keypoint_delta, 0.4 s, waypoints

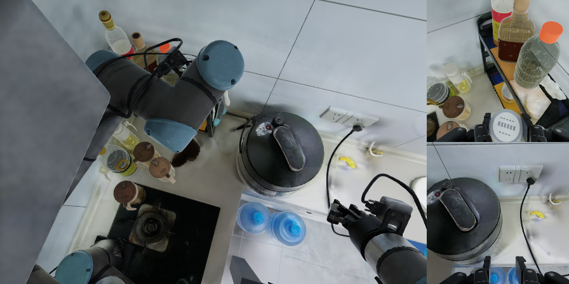R 325 593 21, 13 88 46, 96 0 -28, 35. L -93 579 326, -35 88 32, 68 0 73, 42. Camera 1020, 0 95 31, 100 0 0

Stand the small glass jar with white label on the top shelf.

R500500500496500502504500499 L527499591473499469528500529
